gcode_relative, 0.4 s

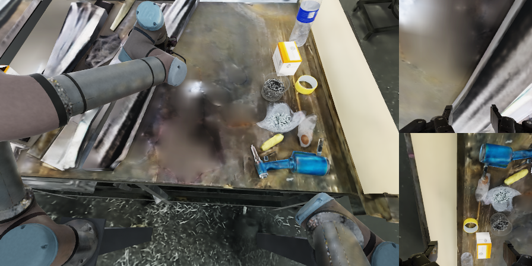R 373 -496 436, 49 -2 -87, 0 100 -2, 88. L 783 214 163, 56 12 -82, -19 98 2, 55. Camera 74 1 760, 44 4 -90, 4 -100 -2

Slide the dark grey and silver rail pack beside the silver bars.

T2 G91 G1 X-59.8 Y24.7 Z31.4 A-0.7 B2.4 C-4.6 S87.2
